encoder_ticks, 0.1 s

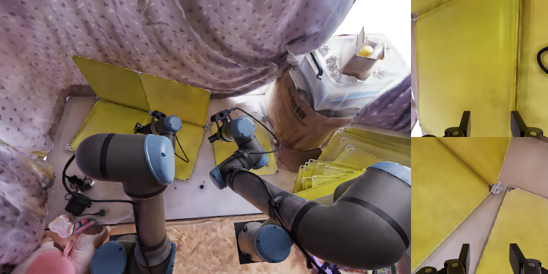R joints -59 -92 -136 -20 88 7, 475 -149 208, 36 16 -92, 40 -92 0, 46. L joints -97 -126 -118 -15 132 18, 563 249 98, 24 63 -74, -27 -68 -68, 46. Camera 64 -7 1098, 41 -8 -91, -9 -99 5
1381,1005,497,1816,3046,2132,46,945,610,709,1877,3553,2252,46

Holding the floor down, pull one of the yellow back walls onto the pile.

1381,1005,497,1816,3046,2132,46,945,704,732,1737,3535,2189,46
